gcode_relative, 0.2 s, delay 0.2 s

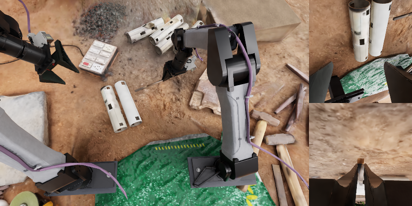R 423 -78 51, -9 22 -97, -93 -37 0, 9. L 357 313 210, 15 -43 -89, 31 -84 45, 78. Camera 52 1 661, 36 -3 -93, -5 -100 1

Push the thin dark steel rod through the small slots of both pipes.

T1 G91 G1 X0.1 Y0.7 Z0.2 A0.0 B0.0 C0.0 S0.0
T2 G91 G1 X0.0 Y0.0 Z0.0 A0.0 B0.0 C0.0 S79.2
